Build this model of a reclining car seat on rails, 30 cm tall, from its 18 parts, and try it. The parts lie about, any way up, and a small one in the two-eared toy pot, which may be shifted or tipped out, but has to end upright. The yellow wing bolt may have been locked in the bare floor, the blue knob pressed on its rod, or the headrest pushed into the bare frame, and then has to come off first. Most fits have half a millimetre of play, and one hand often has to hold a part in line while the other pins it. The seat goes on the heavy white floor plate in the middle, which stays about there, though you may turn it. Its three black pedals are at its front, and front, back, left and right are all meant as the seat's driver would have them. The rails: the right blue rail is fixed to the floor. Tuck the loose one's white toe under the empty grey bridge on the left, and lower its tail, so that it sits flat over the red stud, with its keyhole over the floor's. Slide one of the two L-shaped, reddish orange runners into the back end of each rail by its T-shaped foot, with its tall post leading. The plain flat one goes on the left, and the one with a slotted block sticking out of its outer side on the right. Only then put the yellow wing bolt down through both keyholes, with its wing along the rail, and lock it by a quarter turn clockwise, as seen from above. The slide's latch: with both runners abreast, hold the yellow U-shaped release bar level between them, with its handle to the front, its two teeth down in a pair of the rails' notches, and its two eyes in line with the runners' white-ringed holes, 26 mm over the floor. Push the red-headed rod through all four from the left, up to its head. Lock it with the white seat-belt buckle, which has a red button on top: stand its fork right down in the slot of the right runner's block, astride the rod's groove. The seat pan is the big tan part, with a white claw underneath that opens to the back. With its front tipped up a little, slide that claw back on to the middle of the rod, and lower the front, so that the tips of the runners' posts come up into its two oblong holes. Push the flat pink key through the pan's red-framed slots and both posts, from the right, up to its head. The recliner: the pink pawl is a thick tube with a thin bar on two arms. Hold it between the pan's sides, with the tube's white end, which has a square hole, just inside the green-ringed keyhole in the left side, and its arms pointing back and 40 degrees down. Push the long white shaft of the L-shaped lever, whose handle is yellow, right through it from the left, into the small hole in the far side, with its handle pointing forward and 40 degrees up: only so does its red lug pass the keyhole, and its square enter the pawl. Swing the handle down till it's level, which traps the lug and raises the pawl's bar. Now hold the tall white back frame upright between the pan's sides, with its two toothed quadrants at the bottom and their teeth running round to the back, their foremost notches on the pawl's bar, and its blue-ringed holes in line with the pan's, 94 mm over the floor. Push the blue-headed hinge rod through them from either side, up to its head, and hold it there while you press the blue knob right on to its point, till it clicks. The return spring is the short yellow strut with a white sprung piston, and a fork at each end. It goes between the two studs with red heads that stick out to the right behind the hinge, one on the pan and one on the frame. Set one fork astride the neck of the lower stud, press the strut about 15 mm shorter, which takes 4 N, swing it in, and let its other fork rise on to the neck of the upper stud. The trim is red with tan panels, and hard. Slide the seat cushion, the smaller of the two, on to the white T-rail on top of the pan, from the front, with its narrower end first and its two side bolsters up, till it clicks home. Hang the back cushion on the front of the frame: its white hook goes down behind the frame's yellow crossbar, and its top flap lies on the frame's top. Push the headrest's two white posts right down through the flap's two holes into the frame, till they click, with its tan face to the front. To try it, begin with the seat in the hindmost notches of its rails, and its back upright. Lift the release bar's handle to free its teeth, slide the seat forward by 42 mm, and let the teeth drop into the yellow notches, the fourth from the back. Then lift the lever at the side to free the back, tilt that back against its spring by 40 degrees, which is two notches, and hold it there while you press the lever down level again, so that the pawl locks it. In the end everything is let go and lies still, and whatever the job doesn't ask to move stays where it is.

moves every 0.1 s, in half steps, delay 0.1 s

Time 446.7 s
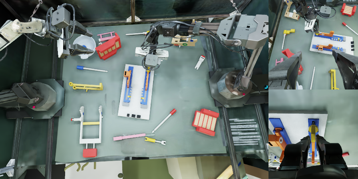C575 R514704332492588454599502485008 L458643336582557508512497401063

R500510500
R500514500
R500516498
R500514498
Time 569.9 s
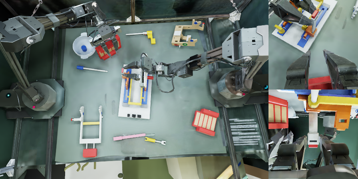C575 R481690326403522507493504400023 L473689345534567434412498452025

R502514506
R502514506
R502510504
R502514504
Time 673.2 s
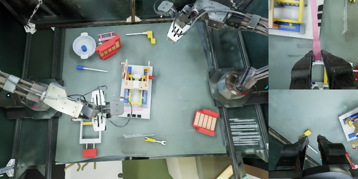C575 R538677361480597512442498418016 L470686282536593507510504401016

L462482568496504506490
L462484566494502506490
L458484563494504504490
L454484561494506502490
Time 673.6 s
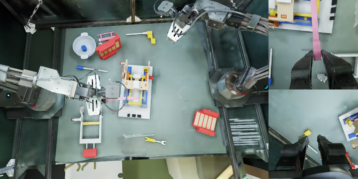C575 R538677361480597512442498418016 L464682294533594503507501400016

L452484557494506500490
L449484553492506498490
L445482551492508496490
L449484545492508494490
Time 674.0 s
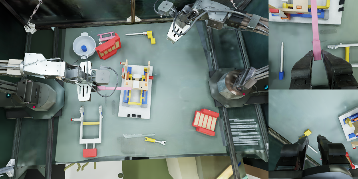C575 R538677361480597512442498418016 L456678305536593499501499400016

L449498541493510492490
L448512537493512488490
L456544531495510486490
L469568522497506486490
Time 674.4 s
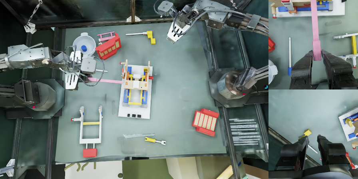C575 R538677361480597512442498418016 L447678314542590494493497400016

L483564511497504490490
L488564507499500492490
L490564505498498494490
L490560507
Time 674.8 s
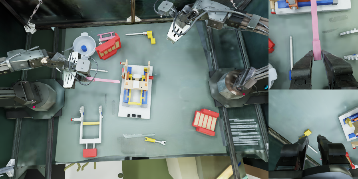C575 R538677361480597512442498418016 L445688316548587494490499401016

L492548503498498498490
L498542500
L504538498
L506534496
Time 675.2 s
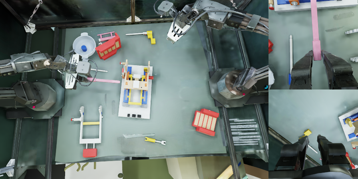C575 R538677361480597512442498418016 L445694317550586495490500400016

L502532494
L502528494498498502490
L504526492
L505528490
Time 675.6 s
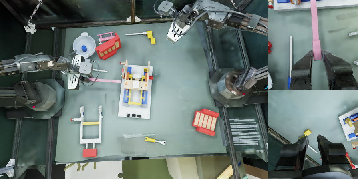C575 R538677361480597512442498418016 L446697318551586496492500400016

L505524490
L501520488
L497516488
L497514490
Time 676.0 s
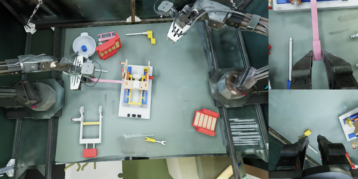C575 R538677361480597512442498418016 L447698318551586496492500400016

L495514492
L495512490
L495514490
L495512490
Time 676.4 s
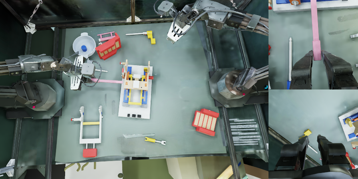C575 R538677361480597512442498418016 L447699318551586496492500400016

L495512490
L495512490
L497512490
L495512492
L495512492
L495512492
L495512490
L495512492
L495512492
L495512492
L495512492
L497512492
L495512492
L495512492
L495512490
L495512492
L495512490
L495512492
L495512492
L497512492
L495512492
L495512490
L495512492
L497510492
L495512492
L495514488
L497516488498502506490
L497516486498502506490
L497518484496502506490
L501514486496500506490
L499516486496500506490
